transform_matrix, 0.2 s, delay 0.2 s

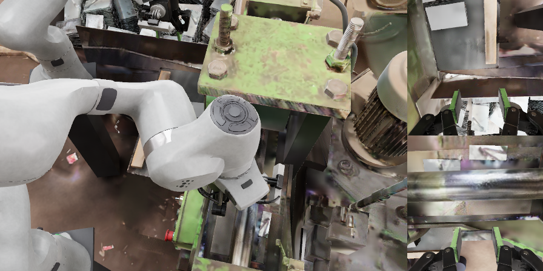R 424 -241 232, 0 0 -100, -33 -94 0, 48. L 352 284 224, 1 0 -100, -95 32 -1, 59. Camera 347 -490 974, 7 48 -87, 99 -14 0
right matrix: 0.944 -0.331 -0.001 0.424 -0.331 -0.944 -0.005 -0.241 0.001 0.005 -1.000 0.232; gripper: 0.048
left matrix: -0.317 -0.948 0.007 0.352 -0.948 0.317 -0.001 0.284 -0.001 -0.007 -1.000 0.224; gripper: 0.059

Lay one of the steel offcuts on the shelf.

right matrix: 0.941 -0.339 0.002 0.358 -0.339 -0.941 0.004 -0.216 0.000 -0.005 -1.000 0.243; gripper: 0.007
left matrix: -0.317 -0.948 0.007 0.352 -0.948 0.317 -0.002 0.284 0.000 -0.007 -1.000 0.224; gripper: 0.060
